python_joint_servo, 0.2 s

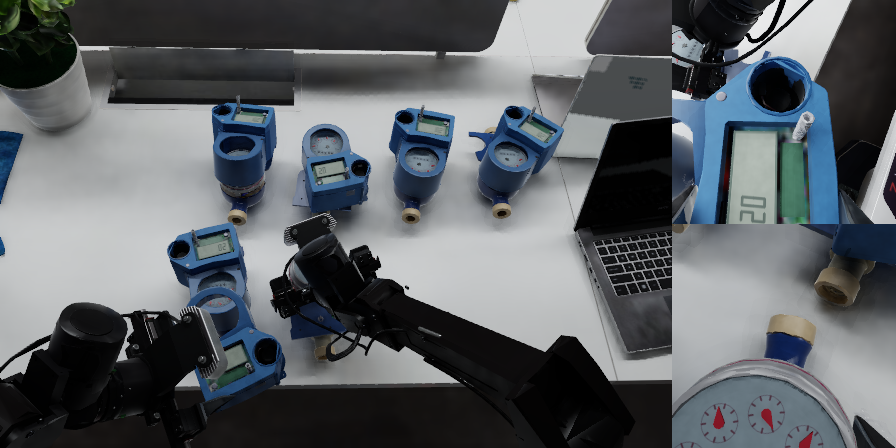R joints 46 109 71 -11 13 14, 375 12 57, 57 28 -77, 43 -90 -1, 86. L joints -35 45 48 -46 17 23, 176 121 201, 35 -65 -67, -89 -45 -3, 69. Camera -1 0 871, 50 -2 -87, 3 -100 4
right.servo_j([0.798, 1.903, 1.236, -0.198, 0.228, 0.248])
right.gripper.move(0.086)
left.servo_j([-0.608, 0.788, 0.836, -0.806, 0.302, 0.400])
left.gripper.move(0.069)

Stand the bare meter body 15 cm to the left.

right.servo_j([0.797, 1.905, 1.242, -0.202, 0.242, 0.251])
right.gripper.move(0.088)
left.gripper.move(0.049)
